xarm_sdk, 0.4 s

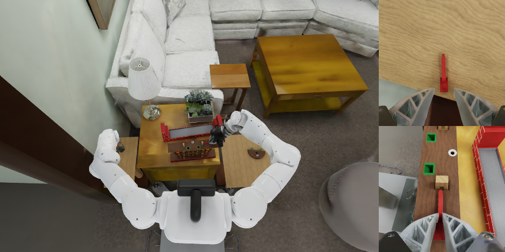R 451 -123 217, -5 51 -86, 99 11 0, 13. L 390 563 56, -11 24 -97, -90 -43 0, 26. Camera -98 8 1389, 50 1 -87, 0 -100 -1
right.set_servo_cartesian([450.6, -123.3, 217.1, 179.9, -30.7, 96.3])
right.set_gripper_position(99)
left.set_servo_cartesian([390.2, 562.6, 55.7, -179.8, 15.1, -64.4])
left.set_gripper_position(202)

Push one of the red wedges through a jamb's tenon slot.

right.set_servo_cartesian([449.6, -115.3, 216.8, 179.8, -30.7, 96.2])
right.set_gripper_position(0)
left.set_servo_cartesian([390.2, 562.6, 55.7, -179.8, 15.2, -64.3])
left.set_gripper_position(195)
